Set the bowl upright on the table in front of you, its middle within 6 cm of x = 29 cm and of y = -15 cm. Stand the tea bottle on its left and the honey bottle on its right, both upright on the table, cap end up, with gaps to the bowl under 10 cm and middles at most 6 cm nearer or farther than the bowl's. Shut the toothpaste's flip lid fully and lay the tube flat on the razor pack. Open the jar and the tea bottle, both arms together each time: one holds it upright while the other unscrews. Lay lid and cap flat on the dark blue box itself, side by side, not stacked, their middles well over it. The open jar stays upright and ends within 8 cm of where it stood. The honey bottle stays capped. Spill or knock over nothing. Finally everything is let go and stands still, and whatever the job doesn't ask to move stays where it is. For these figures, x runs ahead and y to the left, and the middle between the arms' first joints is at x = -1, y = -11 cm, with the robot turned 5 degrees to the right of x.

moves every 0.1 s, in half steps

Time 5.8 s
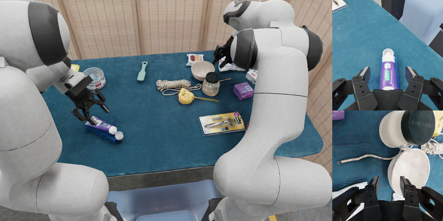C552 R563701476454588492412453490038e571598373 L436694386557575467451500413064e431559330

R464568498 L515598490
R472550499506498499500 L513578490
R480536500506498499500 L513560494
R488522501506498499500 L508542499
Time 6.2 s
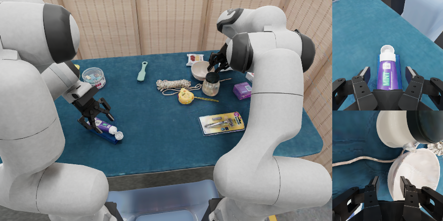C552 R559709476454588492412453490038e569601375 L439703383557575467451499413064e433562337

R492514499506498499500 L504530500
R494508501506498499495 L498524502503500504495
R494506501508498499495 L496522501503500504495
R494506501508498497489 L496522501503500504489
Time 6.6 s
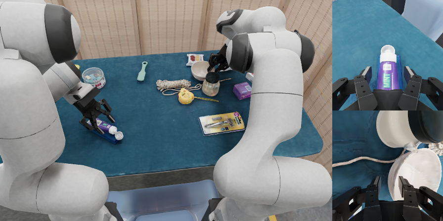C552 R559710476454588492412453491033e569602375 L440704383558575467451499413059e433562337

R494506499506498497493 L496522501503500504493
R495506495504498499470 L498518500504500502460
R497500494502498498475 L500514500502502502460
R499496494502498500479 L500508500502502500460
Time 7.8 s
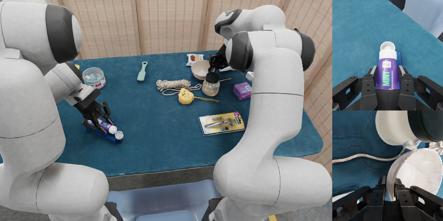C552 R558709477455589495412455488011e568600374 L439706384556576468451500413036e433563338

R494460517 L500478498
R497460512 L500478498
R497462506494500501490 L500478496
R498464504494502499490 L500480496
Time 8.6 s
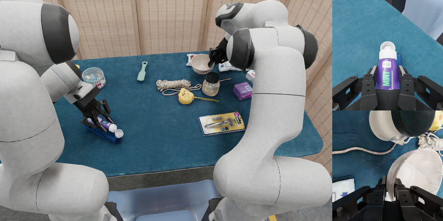C552 R557702479454589497412454486011e568597373 L440703384556576468451500413036e433561335

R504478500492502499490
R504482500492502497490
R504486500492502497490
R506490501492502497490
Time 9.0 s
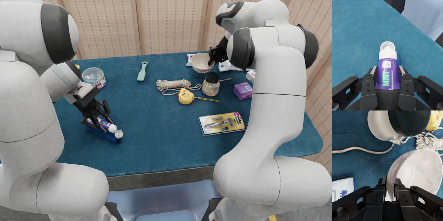C552 R556700479454589497412454487011e568596373 L440703383556576468451500413036e433561335

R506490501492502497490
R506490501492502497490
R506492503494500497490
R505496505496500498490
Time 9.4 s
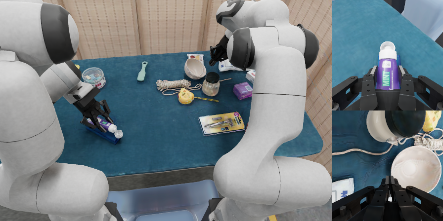C552 R557699479454589495412454488001e568596373 L439703383556576468451500413036e433561335

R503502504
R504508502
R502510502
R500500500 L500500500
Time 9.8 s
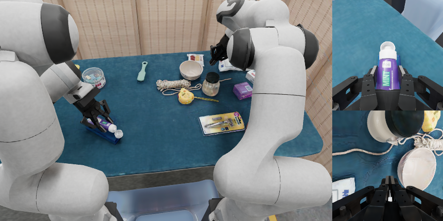C552 R557698479455589494412454489001e568597373 L439703383556576468451500413036e433561335

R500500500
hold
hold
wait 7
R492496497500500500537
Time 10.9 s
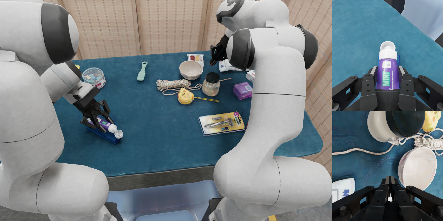C552 R557699479455589494412454489001e568597373 L439703383556576468451500413036e433561335

R484496496500500500537
R474494495500500500534
R467492492500500500525
R465494492500502500515
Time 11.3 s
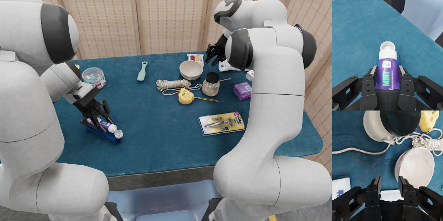C552 R554698479455589493412454488035e567597373 L439703383556576468451500413036e433561335

R467498490502502500505
R463524487
R461552487
R463558487
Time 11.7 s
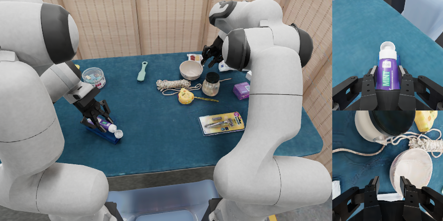C552 R549701478456589492412455487038e565597373 L439703383556576468451500413036e433561335

R465560492
R468554496504504502500
R478536501503504504500
R485522504503504504500
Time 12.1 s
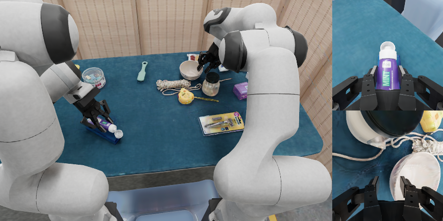C552 R546708476456590491411456488038e563599374 L439703383556576468451500413036e433561335

R491510507505506505495
R493504509505506505495
R491504509505506505489
R491504509505506505493
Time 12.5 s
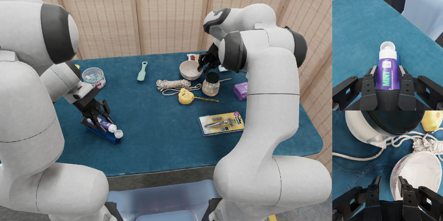C552 R546709476456590492411456488028e563599374 L439703383556576468451500413036e433561335

R491506505503504504470
R494506501504502502475
R496504500502500502479
R500502498502500502488
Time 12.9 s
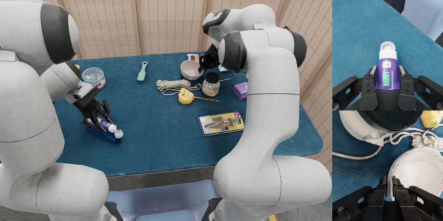C552 R545710477455589494411455489008e563599374 L440703383556576468451500413036e433561335

R502498498502500502492
R502498500502498502492
R500484498500498500492
R500468498
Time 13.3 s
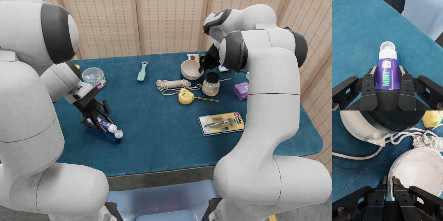C552 R545710477454589495412454489008e564599374 L439703383556576468451500413036e433561335

R498438498
R498410498
R499422492
R500444486
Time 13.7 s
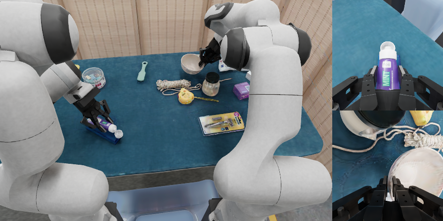C552 R544701479454589497412454487008e564596373 L439703383556576468451500413036e433561335

R502472482494500497492
R502492480492500497492
R504498480492500497492
R504496484492500497492
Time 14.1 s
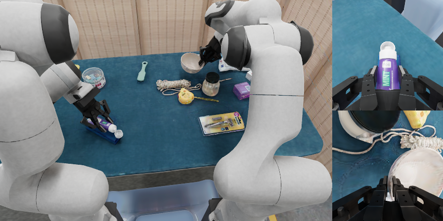C552 R544699478453588495412453488008e564594372 L439703383556576468451500413036e433561335

R505492491
R506492497
R504492500
hold
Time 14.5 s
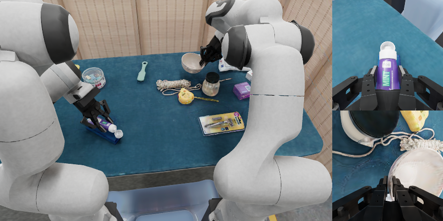C552 R545698477454589494412454489008e564593371 L439703383556576468451500413036e433561335

hold
R498504502
R498504502
R498504502
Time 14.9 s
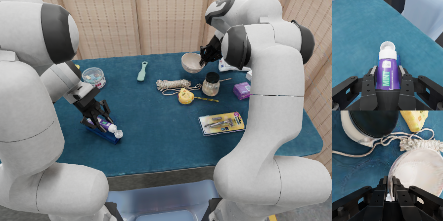C552 R545698477455589494412454488008e563593371 L439703383556576468451500413036e433561335

R500504502
R500504502
R500504502
R500504502
R500504502
R500504502
R500504502
R500502502
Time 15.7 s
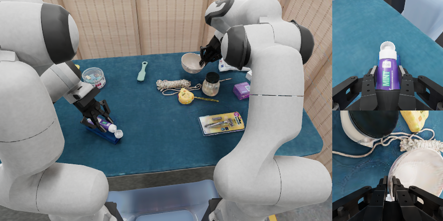C552 R545698476455589493412454489008e563593371 L439703383556576468451500413036e433561335

hold
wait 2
R493484479 L496498503505502509490
R485468456 L491494507512504520490
R478454435500500498492 L489492511517504526490
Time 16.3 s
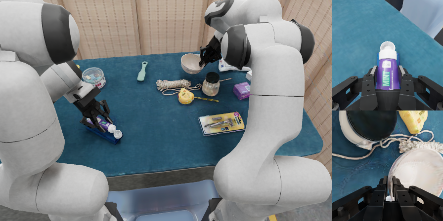C552 R544698475455589493412454489008e563593371 L439703383554578467449499414036e433561335

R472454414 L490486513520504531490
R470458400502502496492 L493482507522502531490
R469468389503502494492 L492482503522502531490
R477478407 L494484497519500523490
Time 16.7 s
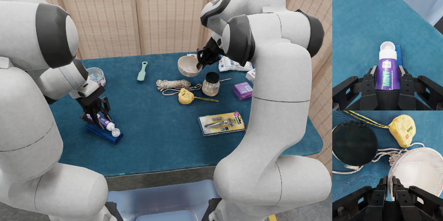C552 R539693464457590492411456488008e560581363 L437703387539588472445498416036e435558329

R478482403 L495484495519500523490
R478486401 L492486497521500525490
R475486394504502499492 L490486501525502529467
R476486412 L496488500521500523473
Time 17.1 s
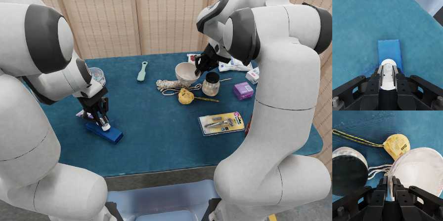C552 R536693452459591491410458489008e559574356 L435701388528593478443498418013e435556324

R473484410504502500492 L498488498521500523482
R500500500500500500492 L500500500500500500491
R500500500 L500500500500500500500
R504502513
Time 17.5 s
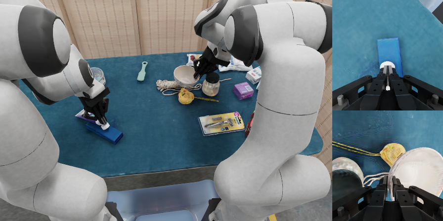C552 R535693447460591491410459489008e558570353 L435701388524595480442497419001e435555321

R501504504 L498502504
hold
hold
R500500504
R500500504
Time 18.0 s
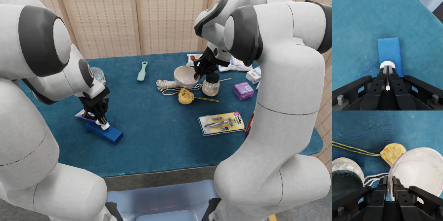C552 R535693447460591491410459489008e558570353 L435701388524595480442497418001e435555321

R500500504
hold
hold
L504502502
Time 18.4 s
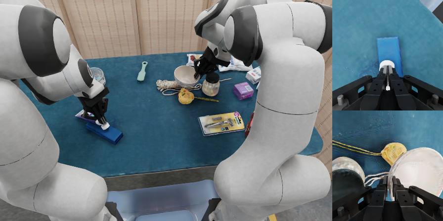C552 R536693448460591491409459489008e558571353 L434701388524595480442497418001e435555321

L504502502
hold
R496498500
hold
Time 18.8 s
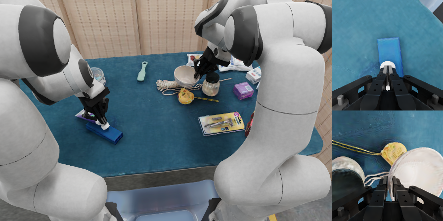C552 R535693448460591491410459489008e558571354 L435701388525595480442498418001e435555322

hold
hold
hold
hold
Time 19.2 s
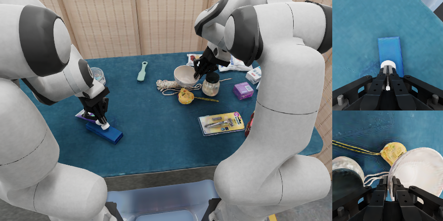C552 R535693448459591491410459489008e558571354 L435701388524595481442498418001e435555322

hold
R497492490 L500480498500500500540
R494484479504502502492 L500460498500500500540
R484484450 L491444505495500491540
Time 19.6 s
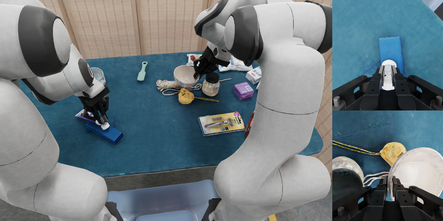C552 R535693448459591491410458489008e558571353 L435700389524595481442499418014e435555321

R477484423504502500492 L481430508488498482540
R474486400504500497492 L471424509483498476540
R481488411504500497492 L471438507484498480532
R479488407505500495492 L464454514485498478522
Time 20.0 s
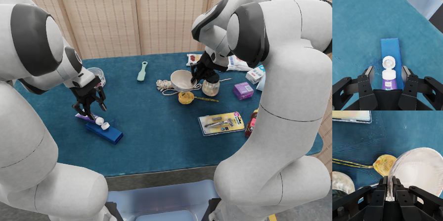C552 R531692437459590490410458489008e557566347 L431691391534591477444500417055e432555320

R477490405505502495492 L462470517481498474513
R474492396505502495492 L455480525477498471500
R480492413505502495492 L459490523481500477500
R481492409505502495492 L454496529481500477500
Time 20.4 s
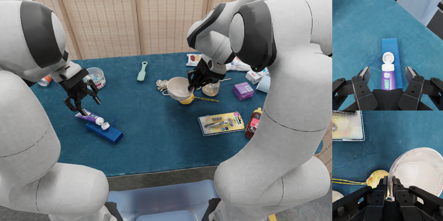C552 R527692426460591489410458489008e556561340 L425688394545585472445501416064e430557327

R481492407505504493492 L454496531479500473500
R478492399505504493492 L447492534477500471500
R482492415505504495492 L454492529481500477500
R481492411505506495492 L468494518486502486500
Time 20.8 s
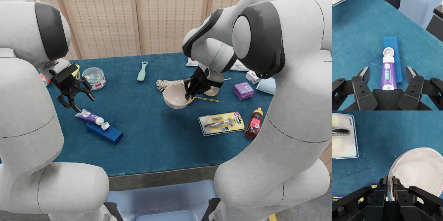C552 R523692414461591488409460488008e555558333 L418688399555577467447502416064e428563338

R479494409505506493492 L487494508489502491500
R478496399505506493492 L500488502491502495500
R482496415505506493492 L504484497493502495500
R482498413505506495492 L503482494494502497500
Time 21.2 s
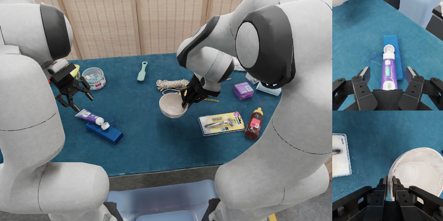C552 R519693403462592488409461488008e555555325 L417689400556575465446501416064e427566342

R483500409505506495492 L503482494494502497500
R480504401505506493492 L501486494
R486502418505506493492 L499490496
R484512417505506493492 L497496496
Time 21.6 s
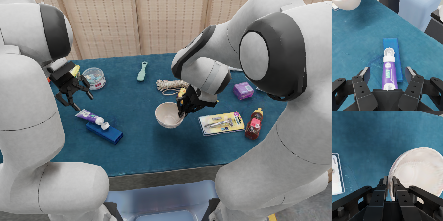C552 R515694391464592488408462488008e554553319 L417687400557573464446501416064e427566342

R484520419505506495492 L499500496
R484530415505504495492 L499502496
R491526428505504495492
R497532443507502495492 L499502496
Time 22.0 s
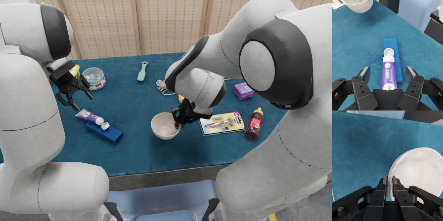C552 R512699381465593488407464491008e553552316 L417687400557573464446501416064e427566342

R501534460507500495492 L499502496
R504534470507500495492 L499502496
R505536476505500495492
R504536480505500495492
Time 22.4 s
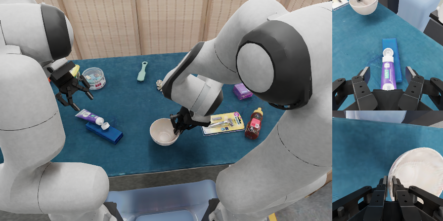C552 R511703377465593489407464491008e551553317 L417687400557574463445500416064e427566342

R506528485504498497492
R507526489504498497492
R507524493504498497492
R507524495504500497492
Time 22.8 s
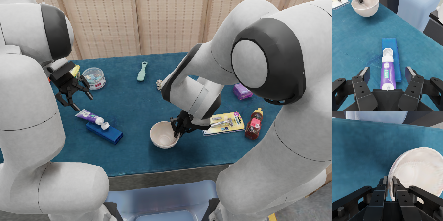C552 R511706376465593489407464491008e550554320 L417687400557574463445500416064e427566342

R504526497504500497492
R504526499505498495492
R504520500505498495492
R502514500504498497492
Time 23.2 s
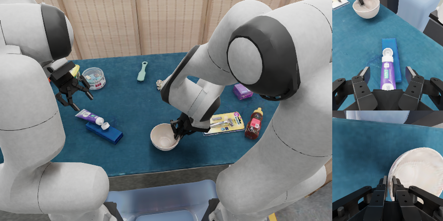C552 R511708375466593489407464491008e549555323 L417687399557574463445500416064e427566342

R502508502504498497492
R502506502504500497492
R504504502504500497492
R504504500504500497492
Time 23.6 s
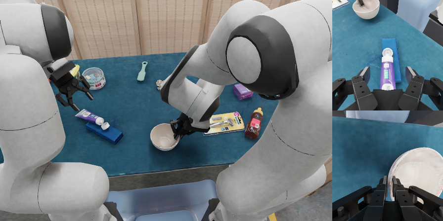C552 R511709375466593489407465491008e549555323 L417687399557573463445499416064e427566342

R502504498
R504504499
R504504497
R506502497
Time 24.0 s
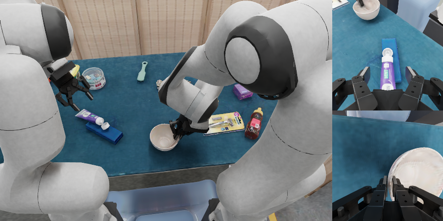C552 R511709375467594490407466490008e548555324 L417687399557573463445499416064e427566342

R506500499
R506500499
R504500499
R504500497
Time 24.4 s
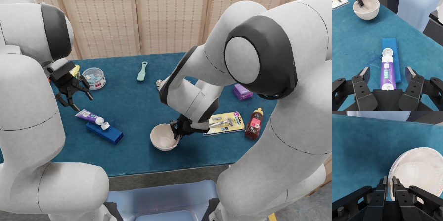C552 R511709375467594491407466490008e548555324 L417687399557574463445500416064e427566342

R502498496
R502498496
R502498496
R502498496
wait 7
L500530500499500496500
L502560498497500494500
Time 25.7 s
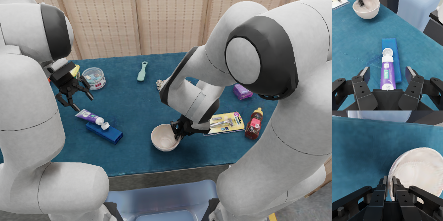C552 R512709375467594491406466490008e548555323 L417688399556574463445499416064e427566342

L504586499495500491500
L512598497496500487500
L516594498496498487500
L518580500497498488500
